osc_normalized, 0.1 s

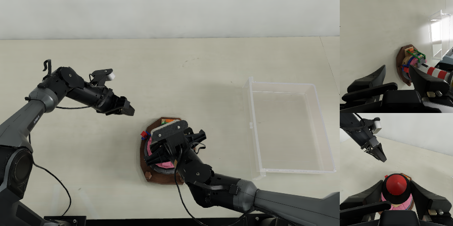R 244 -3 180, 70 33 -63, 42 -91 0, 66. L 346 131 123, 3 -54 -84, -31 -81 50, 57. Camera 9 -10 834, 42 -1 -91, -1 -100 0

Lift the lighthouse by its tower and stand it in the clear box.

[0.003, -0.009, 0.036, 0.001, 0.004, -0.003, -0.10, 0.000, 0.000, 0.000, 0.000, 0.000, 0.000, -0.17]
